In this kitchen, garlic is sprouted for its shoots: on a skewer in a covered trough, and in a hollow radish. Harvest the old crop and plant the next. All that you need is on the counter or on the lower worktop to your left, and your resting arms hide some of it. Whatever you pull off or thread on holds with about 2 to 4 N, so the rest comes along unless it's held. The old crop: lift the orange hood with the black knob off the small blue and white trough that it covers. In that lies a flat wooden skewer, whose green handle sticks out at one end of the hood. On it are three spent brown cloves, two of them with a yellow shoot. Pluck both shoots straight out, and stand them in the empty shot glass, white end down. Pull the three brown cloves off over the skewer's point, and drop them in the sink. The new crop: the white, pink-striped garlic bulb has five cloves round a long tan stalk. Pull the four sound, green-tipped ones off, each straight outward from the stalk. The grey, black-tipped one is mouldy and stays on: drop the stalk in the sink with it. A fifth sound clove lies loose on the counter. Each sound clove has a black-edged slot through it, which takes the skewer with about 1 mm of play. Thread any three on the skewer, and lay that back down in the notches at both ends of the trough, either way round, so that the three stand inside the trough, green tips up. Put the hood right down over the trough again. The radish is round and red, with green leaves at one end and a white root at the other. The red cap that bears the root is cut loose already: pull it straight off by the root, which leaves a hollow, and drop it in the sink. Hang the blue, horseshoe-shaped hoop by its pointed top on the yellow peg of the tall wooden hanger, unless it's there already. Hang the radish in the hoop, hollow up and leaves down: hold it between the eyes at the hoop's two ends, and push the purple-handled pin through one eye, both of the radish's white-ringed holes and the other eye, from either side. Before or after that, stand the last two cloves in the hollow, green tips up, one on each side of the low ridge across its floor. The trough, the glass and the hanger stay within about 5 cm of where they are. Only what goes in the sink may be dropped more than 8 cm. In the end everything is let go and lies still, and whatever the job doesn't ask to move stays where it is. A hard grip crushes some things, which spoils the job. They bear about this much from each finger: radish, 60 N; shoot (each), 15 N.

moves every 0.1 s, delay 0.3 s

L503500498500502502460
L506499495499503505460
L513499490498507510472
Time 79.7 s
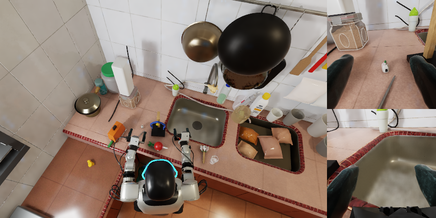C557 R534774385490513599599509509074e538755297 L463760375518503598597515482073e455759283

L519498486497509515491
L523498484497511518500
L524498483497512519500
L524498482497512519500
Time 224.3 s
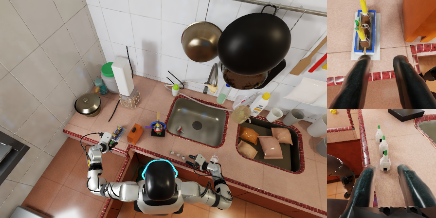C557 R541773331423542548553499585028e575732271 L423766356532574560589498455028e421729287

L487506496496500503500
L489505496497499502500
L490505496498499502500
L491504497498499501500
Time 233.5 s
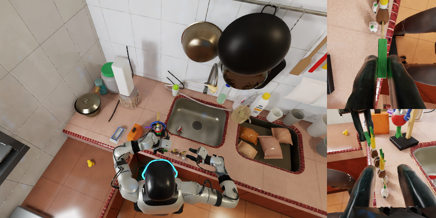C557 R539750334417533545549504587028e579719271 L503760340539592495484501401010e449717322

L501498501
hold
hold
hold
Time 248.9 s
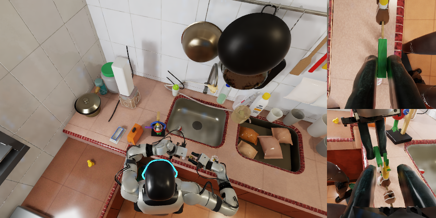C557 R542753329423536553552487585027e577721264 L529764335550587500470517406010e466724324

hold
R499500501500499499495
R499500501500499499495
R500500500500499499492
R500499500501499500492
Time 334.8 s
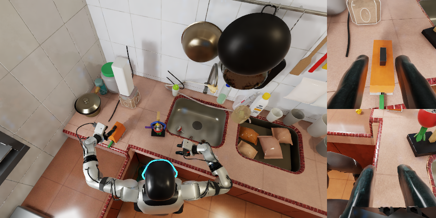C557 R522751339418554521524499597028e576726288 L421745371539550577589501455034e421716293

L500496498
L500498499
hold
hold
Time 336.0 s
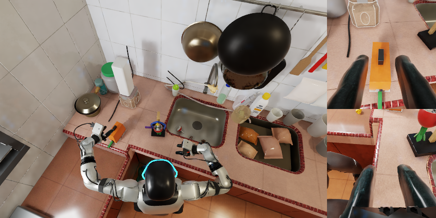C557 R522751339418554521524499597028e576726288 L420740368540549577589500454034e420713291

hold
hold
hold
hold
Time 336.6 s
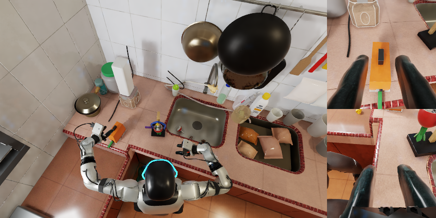C557 R522751339418554521524499597028e576726288 L420740368540549577589500454034e420713291

done
